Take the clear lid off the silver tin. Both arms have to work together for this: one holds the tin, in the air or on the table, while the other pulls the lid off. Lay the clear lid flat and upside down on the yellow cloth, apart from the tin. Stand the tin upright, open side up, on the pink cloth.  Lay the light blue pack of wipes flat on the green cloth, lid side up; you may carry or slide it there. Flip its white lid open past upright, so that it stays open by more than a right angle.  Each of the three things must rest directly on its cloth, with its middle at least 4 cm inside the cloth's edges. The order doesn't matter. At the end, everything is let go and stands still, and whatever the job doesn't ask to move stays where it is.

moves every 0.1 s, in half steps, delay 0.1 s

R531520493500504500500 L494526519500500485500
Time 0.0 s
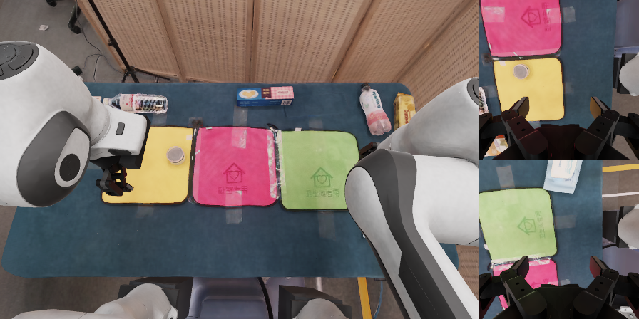C570 R571643285499600496490496401085e561556170 L447641297503600498493498400085e436555181

R562540486500508500500 L489552539499498470500
R591560478503510499500 L484576556499498454500
R606574471501510498500 L483596564497498449500
R609580468501508498500 L484604567495500447500
R606580467501508498500 L488604568497500449500
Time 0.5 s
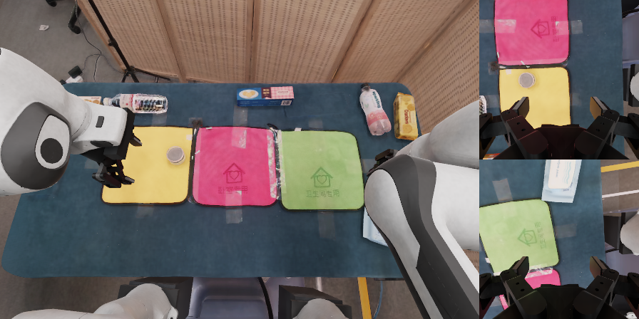C570 R582649283499600497483497401085e561555171 L445649303523597499495500400085e433552190

R605580469501508498500 L489600571497500449500
R602580470501508498500 L487596577498500450500
R602580470501508498500 L483594581498502450500
R604580470501508498500 L479596584498502452500
R604580470501508498500 L478598584498502452500
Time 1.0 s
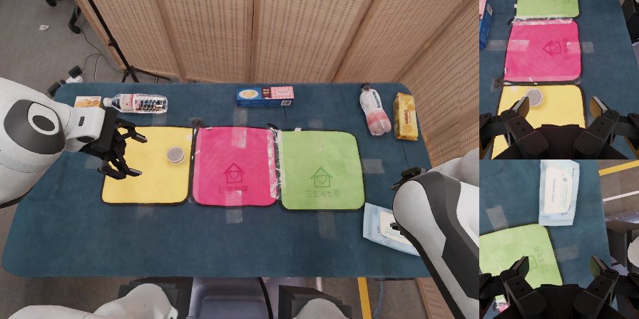C570 R603662278499600498474498403085e561553178 L442666315558582500498501400085e431550219

R604580470501508498500 L479600584498504452500
R604580470499508497500 L478602584498504452500
R603580468499506497500 L476604583498504452500
R593584472499506497500 L474606576498504450500
R585586476 L476608570499502448500
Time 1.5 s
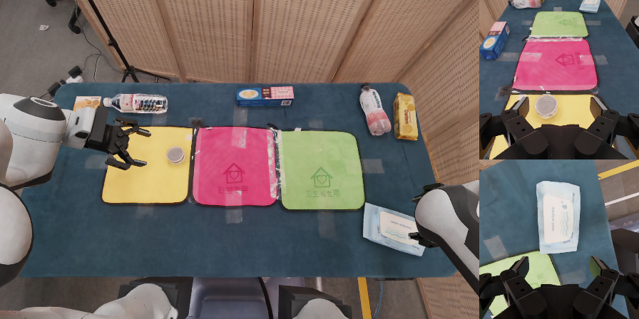C570 R621675273499600501467501406085e566549190 L439681327580560500500500400085e433560254

R562594484 L484612552500502446500
R540600490 L492614538500502446500
R523592496 L497600525501502460500
R511584500 L499584519503502471500
R503558503 L500550515503502482500
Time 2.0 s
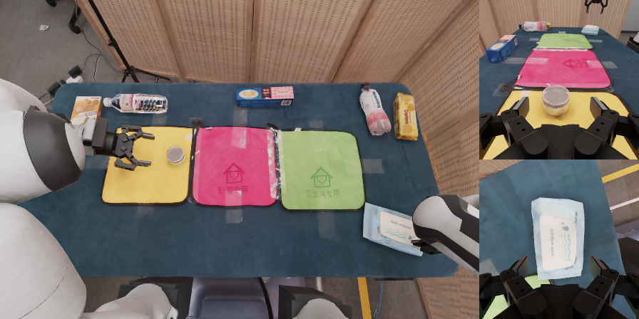C570 R629690270500600500466500406085e573548204 L437700332593537500500498400085e427579277

R500534504 L502520516504502489500
R500516504 L503500514505502493500
R502506505 L502492512505502493500
R502502505 L503492510505500493500
R500502504 L502494505502500494500
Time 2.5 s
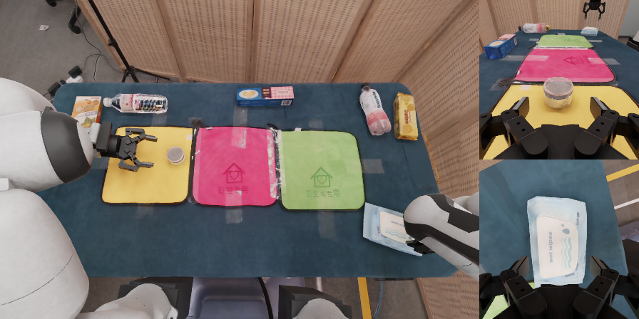C570 R629694270501600499466499406085e576549210 L437703333594535498499499400085e425585281

R499504502
R499504502
hold
hold
hold
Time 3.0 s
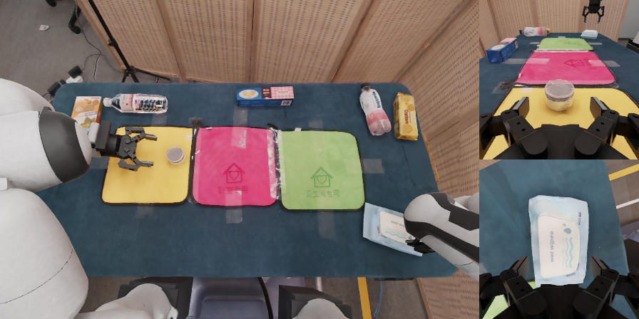C570 R629694271500600500467500406085e576549211 L437703334595533499499499400085e424586282

hold
hold
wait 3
R501522498 L522518498
R501546498 L544536498
R499562497 L560550496
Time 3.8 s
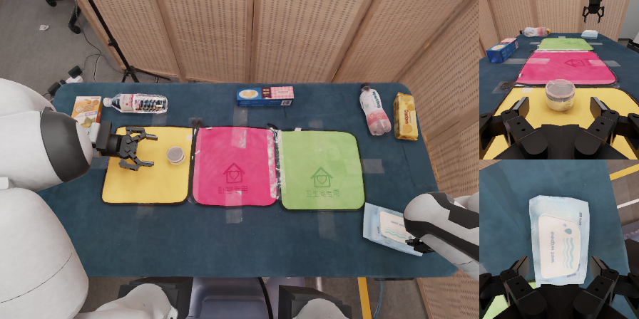C570 R629695271500600500467500406085e577549212 L438703334595532499499500400085e424587282

R498572495 L567562494
R498562493 L559556493
R498550495 L550546494
R498538499 L539532494502500507500
R498530506 L534524496502498507500
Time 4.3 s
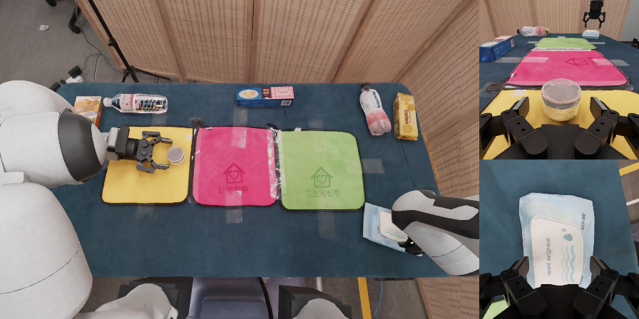C570 R630705270500600500466500406085e580552224 L449711334595530498498499400085e427591285

R497520507 L521518495502498507500
R498512506 L513514494502498507500
R499506504 L505512493502498507500
R499504504 L500510494502498507500
R497502503 L500510494500498506500
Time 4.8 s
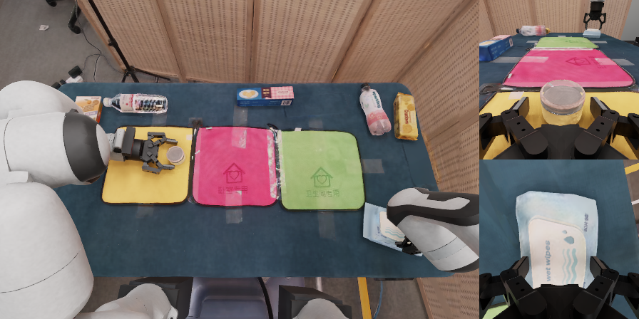C570 R630708270500600499467499406085e581553228 L452712334595530499499500400085e428591285

R497502503 L500510494500498506500
R497502503 L503506493
L504502495
L503498497
L503496499
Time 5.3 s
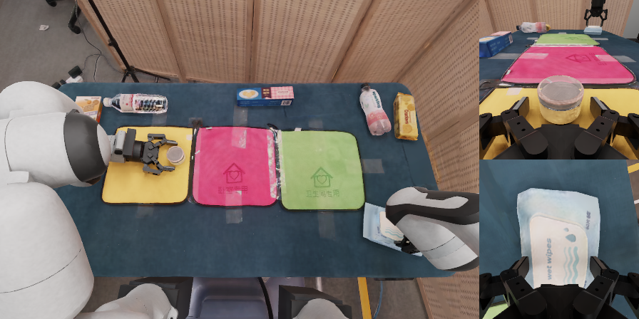C570 R629708271500600499467499406085e581553229 L452714334595532499500500400085e428591285

L503496499
L501496498
L498496499
L496496500
L496498500
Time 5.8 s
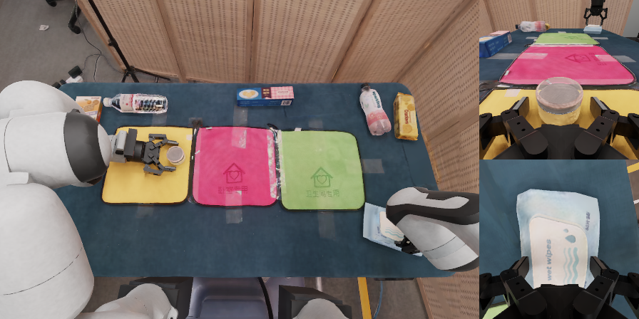C570 R629709271500600499467500406085e581553229 L453714333595533499499500400085e429590285

L496498500
hold
hold
hold
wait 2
R500500500500500500460 L500498500500500500460
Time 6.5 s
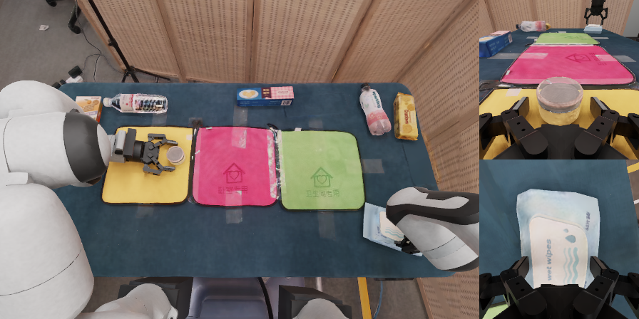C570 R629709271500600499467500406085e581553229 L452714333594533500500500400085e429590285

R500500500500500500460 L500498500500500500460
R500500500500500500460 L500498500500500500460
R500500500500500500461 L500500500500500500461
R500500500500500500461 L500500500500500500470
R500500500500500500461 L500500500500502500479
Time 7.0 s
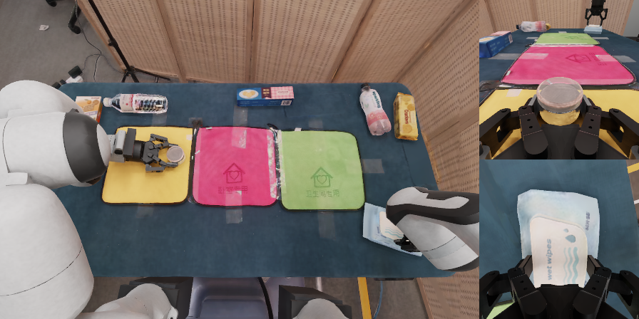C570 R629708271500600500467500406073e581553229 L452713333594533500500500400055e429589285

L500502500500502500479
L500500500500502500479
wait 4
R500486500487500506490 L500476500
R500474500473500509490 L500452500
R500460500461500512490 L500428500
R499450502455502515490 L501410496
R503444503454504514490 L501424492
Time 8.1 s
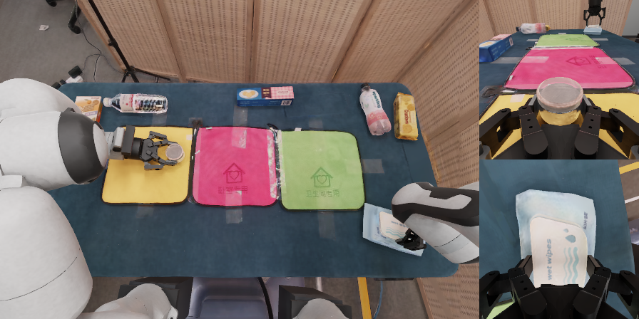C570 R629706271495599488469487406073e581553229 L452709335594533499499502400055e429587283

R507440503452504513490 L503448488
R513442499451502511490 L503472486
R517444496449502510490 L504488484494498498490
R519460495462502504490 L503496486494500498490
R519474495472502500490 L503496488494500498490
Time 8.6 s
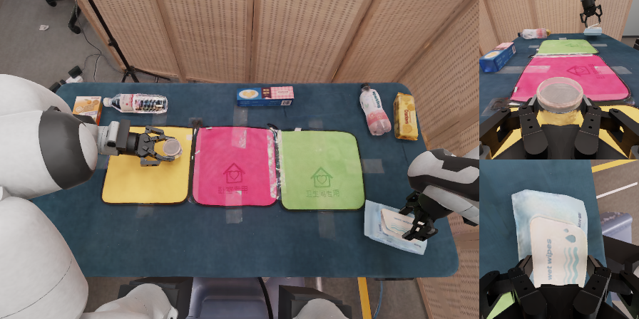C570 R627697273483591462472459413073e580555233 L452702334594533500499502400055e429581279

R516484491483502495490 L501494492
R512486485487502495490 L501494496
R508484486489502496490 L501494498
R508482486489500496490 L500496500
R508482490493500497490
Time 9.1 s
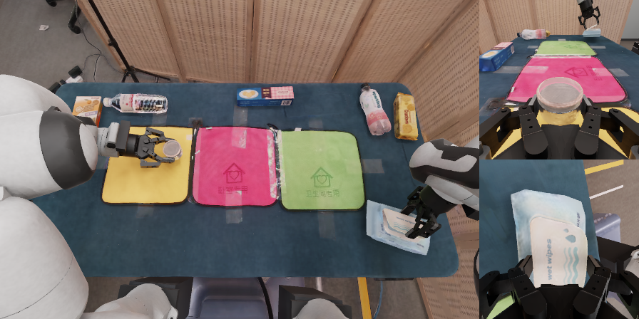C570 R629697272484589457472454416073e581556237 L452701333595532499499500400055e429581279

R506486496
R503492497
R501496496
R499498497
R497498497
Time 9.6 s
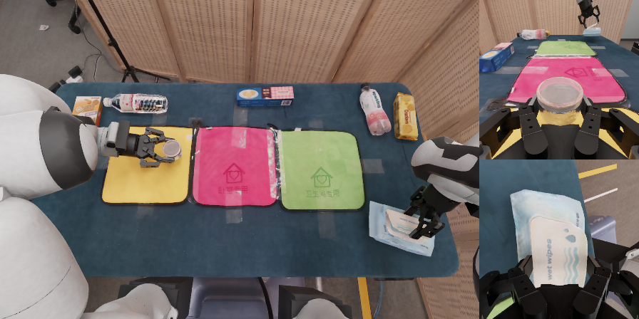C570 R630695272485588455471452417073e580556237 L452701333595532499499500400055e429581279

R496498499
R496498499
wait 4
R497500497
R497502497
R497502497
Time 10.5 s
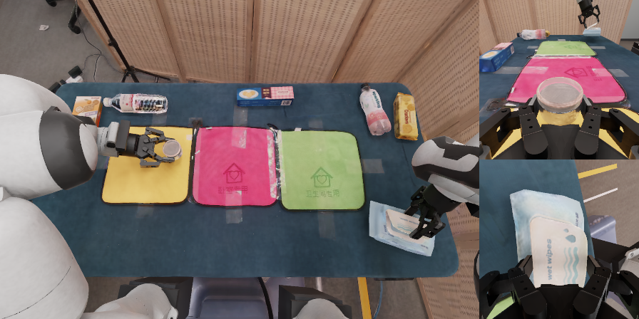C570 R630695272484588455471452417073e580556236 L452701333595532499499500400055e429581279

hold
hold
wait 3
R478494528 L537472500
R453486554 L572444498
R428482579 L615446496
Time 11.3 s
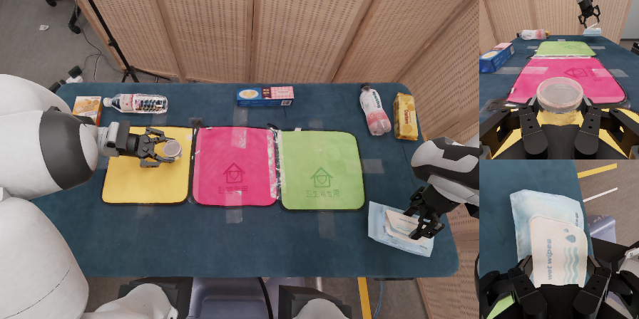C570 R629695272485588455472452417073e580556236 L453700333595532498498500400055e430580279

R410478596 L647456498
R403482603 L657486500501494503490
R405488604499506502490 L656510497500492504490
R410496602499506502490 L633538497499492504490
R413504601497508501490 L610556500499492504490
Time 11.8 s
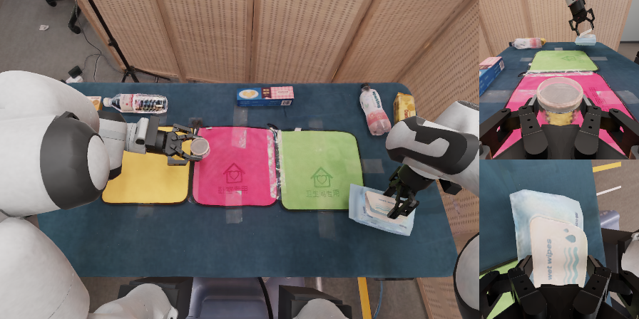C570 R613691287487589456473454415073e575556237 L479695332595531496496500400055e439574274

R413512601495508502490 L579574506500492504490
R412518603495508502490 L558592510501492503490
R411524605494506504490 L538592513503494503490
R413526605494506504490 L526588517504494501490
R418534599494506504490 L517574522506494502490
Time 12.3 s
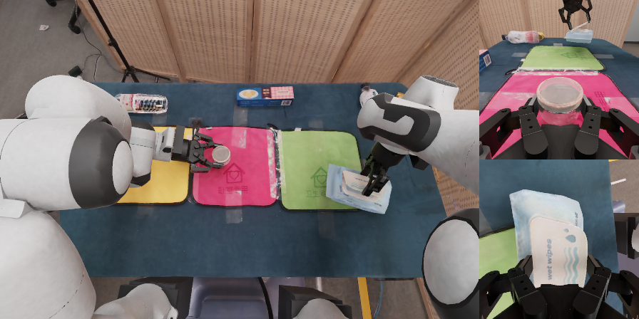C570 R596691304487589457472455415073e571558244 L493706329595532496497497400055e444579278

R425540591494506504490 L512560524506496500490
R437552578494506504490 L508542523506496500490
R446562567494506504490 L508530523506496500490
R460562551494506504490 L506520522506496500490
R469562539494506504490 L507516520506494500490
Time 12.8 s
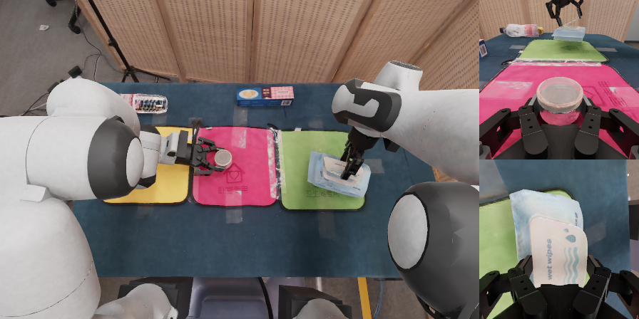C570 R586695315487589456473455415073e568563252 L494712329595532496497497400055e445583281

R479556531497508503490 L507514520506494500490
R483550526499508504490 L508514518506494500490
R486540525499508504514 L505514515506496502490
R486530525500506504512 L503512510
R484524524500506504512 L500508506
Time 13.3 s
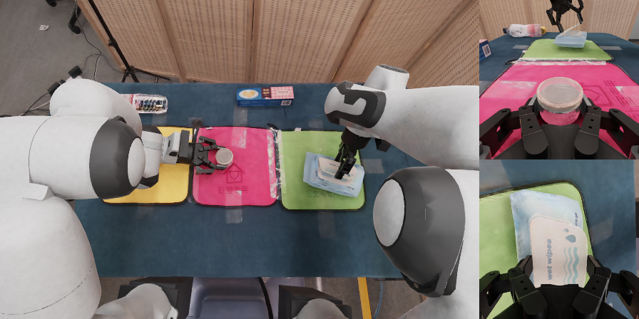C570 R585701316487588455472453416079e568567257 L495713331595533499499499400055e445584282

R485522522500506504507 L499504504
R484528517515506500500 L497504501
R484532513530506495500 L497504501
R484534507543506489500 L498504499
R482526491549504485500 L498504499
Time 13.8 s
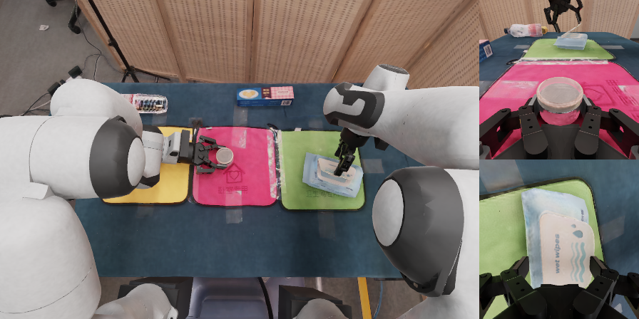C570 R586704321490593465470464412085e567566255 L495713332595532499499500400055e445584282

R480516481552504484500 L498504499
R482510476553504485500 L498504499
R487498480544504487500 L498504499
R493490486534502490500 L498504499
R497474497519502495500 L498504499
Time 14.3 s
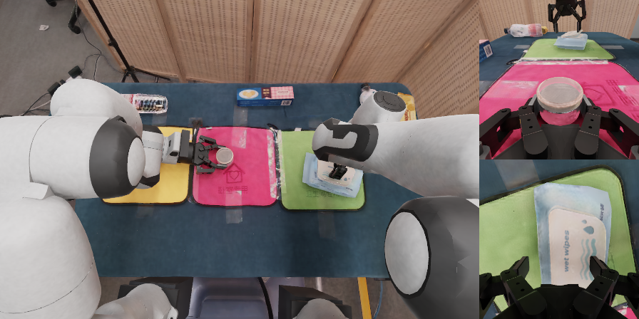C570 R584705322499600495468495405085e566560247 L495713332595532499499500400055e445584282

R502462507510502497500 L498504499
R509450521 L498504499
R514444529 L498504499
R521448545 L498504499
R525454562 L498504499
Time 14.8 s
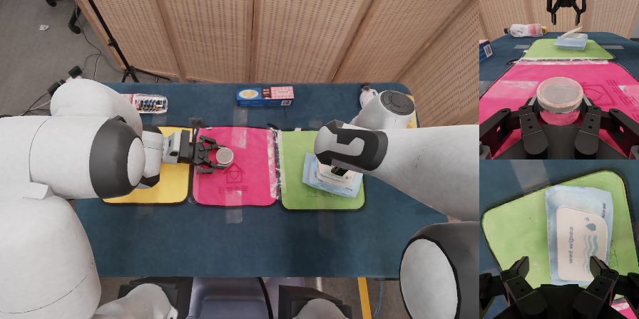C570 R585698326499600501468500405085e566557242 L495713332595532499499500400055e445584282

R533472580 L498504499
R538490593 L498504499
R544518601494502498500 L498504499
R547542605494500498500 L498504499
R539532591494500498500 L498504499
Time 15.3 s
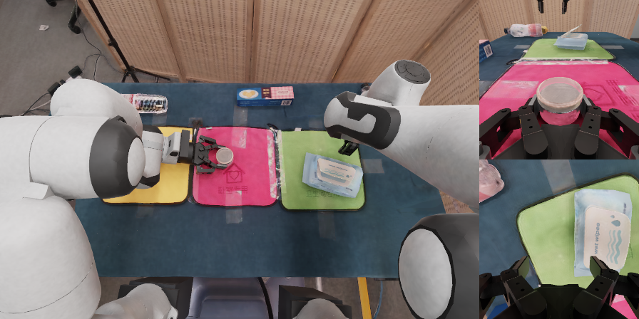C570 R590689339500600502467502406085e567558244 L495713332595532499499500400055e445584282

R530510576494500500500 L498504499
R496478548493496502500 L498504499
R469452524495494502500 L498504499
R420462501495490502500 L498504499
R380480482496488500500 L498504499
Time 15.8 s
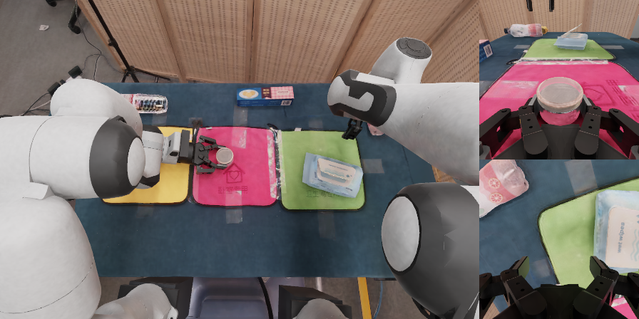C570 R592687350501600501468501405085e566563251 L495713332595532499499500400055e445584282

R349498468496486500500 L498504499
R337510455496486499500 L498504499
R339516449496486499500 L498504499
R346514449498486499500 L498504499
R352512454501486498500 L498504499
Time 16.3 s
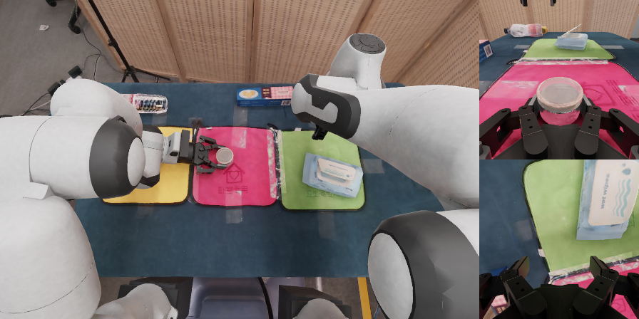C570 R564684347500600499477499403085e560560246 L495713332595532499499500400055e445584282

R354512457503486499500 L498504499
R355512458503486499500 L498504499
R353512459503486499500 L498504499
R355512459501486498500 L498504499
R354514461503486499500 L498504499
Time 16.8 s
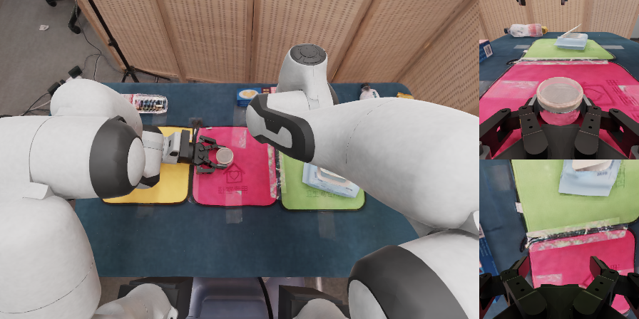C570 R531685339499600498488498401085e553558243 L495713332595532499499500400055e445584282

R353514463503486499500 L498504499
R354516468503486499500 L498504499
R368534475501488496500 L498504499
R381550485501492496500 L498504499
R406584499 L498504499
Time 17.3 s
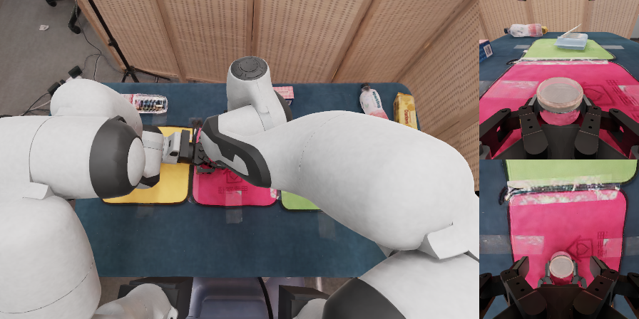C570 R504685331500600499498499400085e547560242 L495713332595532499499500400055e445584282

R425612509501498498500 L498504499
R448622516 L498504499
R463622518 L498504499
R476602518 L498504499
R483582517 L498504499
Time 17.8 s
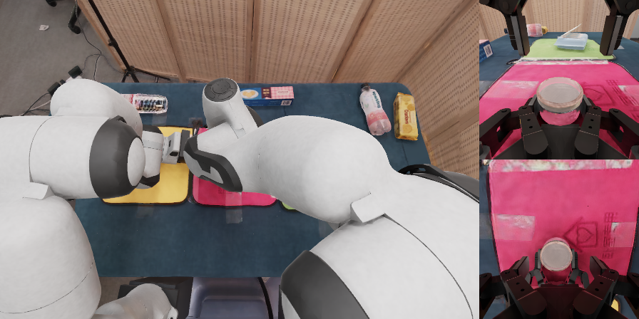C570 R496700330501600499499499400085e541565248 L495713332595532499499500400055e445584282

R487554516 L498504499
R488534515 L498504499
R489522513 L498504499
R489518511 L498504499
R490520509 L498504499
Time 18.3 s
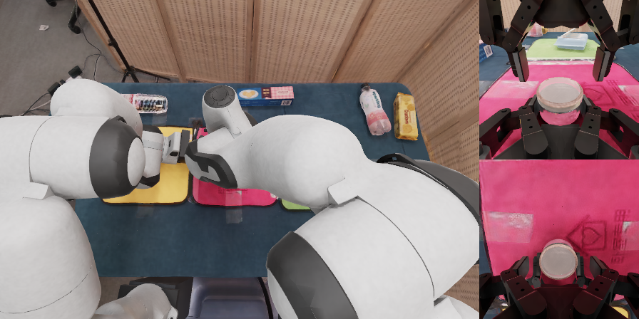C570 R495706331501600499499499400085e538569253 L495713332595532499499500400055e445584282

R491520505 L498504499
R494518504 L498504499
R497512503 L498504499
R499504502 L498504499
L498504499
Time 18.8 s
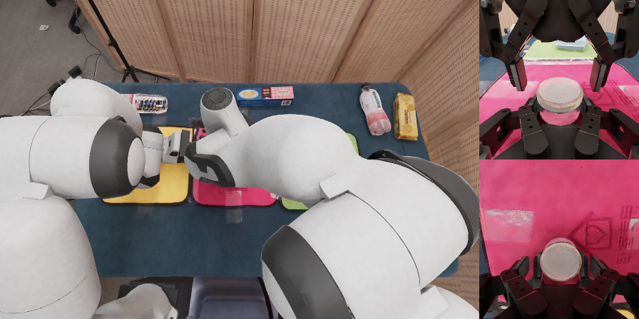C570 R493709332501600499499499400085e537571254 L495713332595532499499500400055e445584282

R502494501 L498504499
R503494499 L498504499
R503496497 L498504499
R503496497 L498504499
R503496497 L498504499
R503496497 L498504499
R503496497 L498504499
R501496496 L498504499
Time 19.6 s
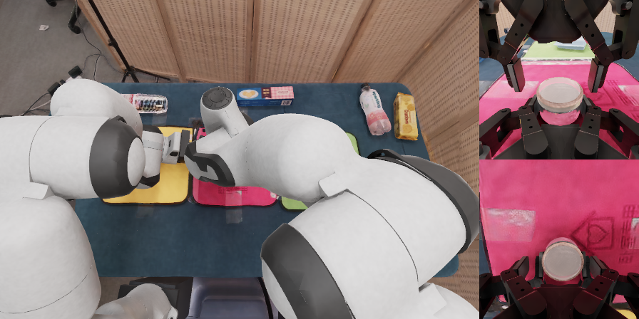C570 R493709333501600500498500400085e537571255 L495713332595532499499500400055e445584282

R501496496 L498504499
R501496496 L498504499
R501496496 L498504499
R504498495 L498504499
R504498495 L498504499
R504500495 L498504499
R504500495 L498504499
R502500494500500500460 L498504499
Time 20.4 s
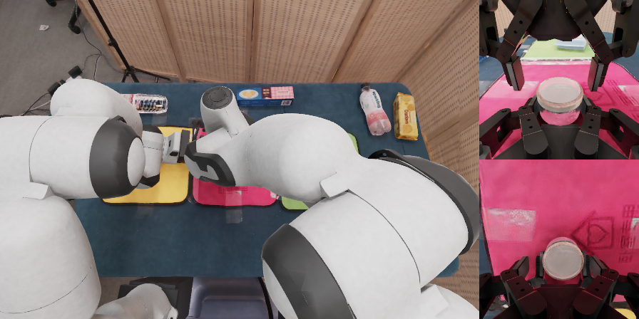C570 R493708333501600500498500400085e537571254 L495713332595532499499500400055e445584282

R501500496500500500460 L498504499
R501500498500500500460 L498504499
R500500500500500500461 L498504499
R499500502500500500470 L498504499
R499500504500500500479 L499504497
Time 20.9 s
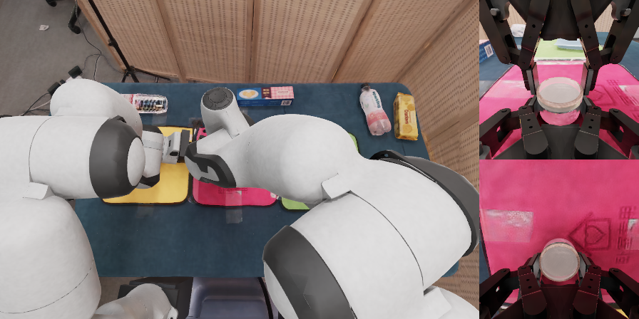C570 R494708332501600499499499400055e538570254 L495713332595533500500500400055e445584282

R499502504500500500479 L499504497
R499502504500500500479 L499504497
L499504497
L499504497
L499504497
L499504497
R499486504 L499512497
R499470504 L499522497
R499454504 L499532497
R499438504 L499540497
R499424504 L499550497
R497408503 L497560497
R495394502 L495546496
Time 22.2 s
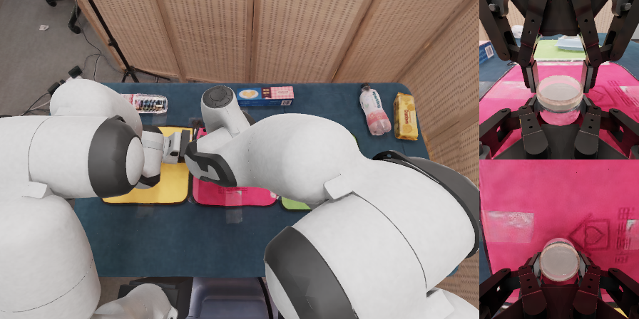C570 R494705332501600499498499400055e539569252 L495713332595531500500500400055e445585282

R496396500 L495530496
R497410497 L495516496
R499426491 L495502496
R500454489 L495502496
R500476489 L495502496
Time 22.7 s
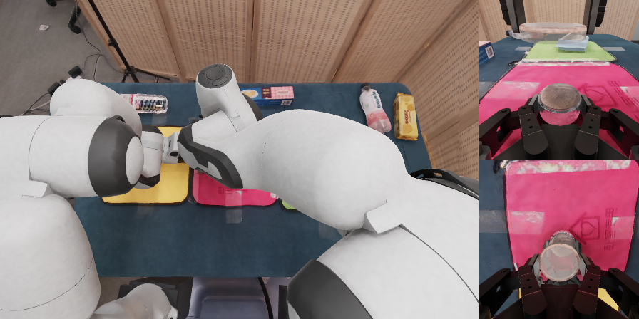C570 R494689333501600501498501400055e542563246 L495713332595531500500500400055e444585283

R499492491 L495502496
R499500491 L495502496
R498500493 L495502496
R498500495 L495502496
L495502496
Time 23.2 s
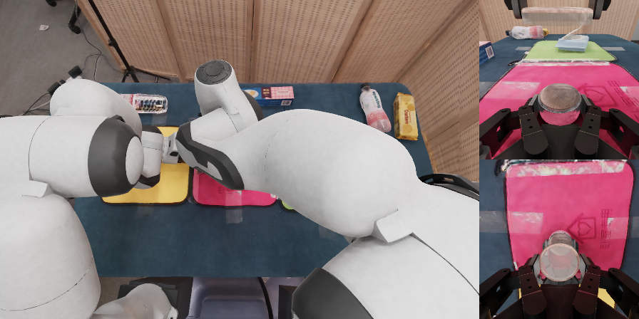C570 R494687332501600500499500400055e543562245 L495713332595531500500500400055e444585283

L495502496
L495502496
L495502496
R492492499500500517490 L495502496499502504530
R486486499500500532490 L495500496499502504530
R482480502502500544490 L495500496499502504530
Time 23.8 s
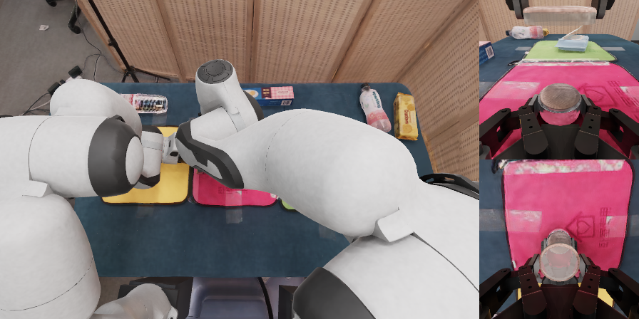C570 R493687332498600498499498400055e543562245 L495713333595531500500500400059e444585283

R488478502505500547490 L495498491499502504522
R489478500507500548490 L474470490487502501513
R488478497507500548490 L455442489477500497505
R488478497507502548490 L438418488467498496500
R488480497507502548490 L429396489460496493500
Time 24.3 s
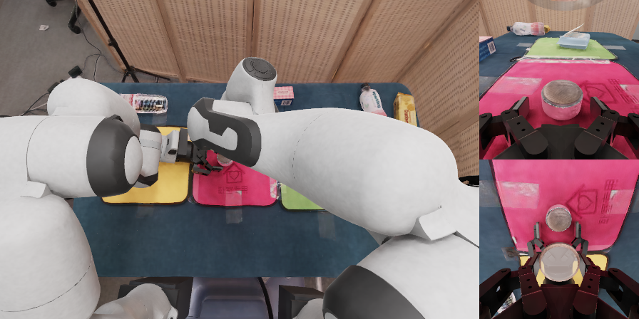C570 R488683332466594497500497400055e549560244 L492713333594533500501496400085e443584282

R490480498507502548490 L439388486455494489500
R491482501508502546490 L451388483452494485500
R490482498506502545490 L467398480448494484500
R489480496503502546490 L477408478444496484500
R487480495501500546490 L480416479442496483500
